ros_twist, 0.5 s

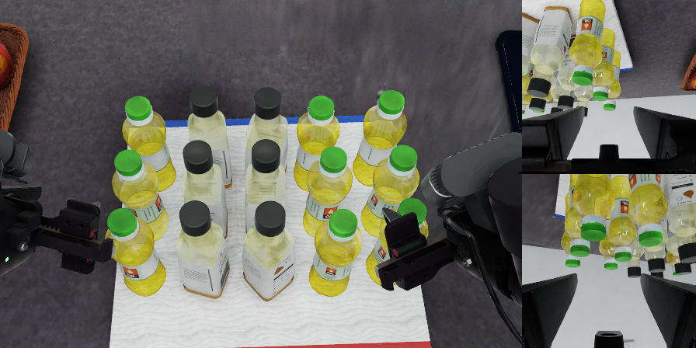R 264 -143 255, 69 34 -64, -43 90 1, 62. L 265 186 249, 68 -23 -70, 28 96 -5, 60. Camera -2 2 760, 51 0 -86, 1 -100 0

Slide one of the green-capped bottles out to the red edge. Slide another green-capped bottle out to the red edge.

right_twist: {linear: {x: 0.020, y: 0.085, z: -0.001}, angular: {x: -0.12, y: 0.24, z: 0.11}}
right_gripper: {position: 0.050}
left_twist: {linear: {x: 0.017, y: -0.056, z: 0.006}, angular: {x: 0.11, y: 0.15, z: -0.12}}
left_gripper: {position: 0.049}
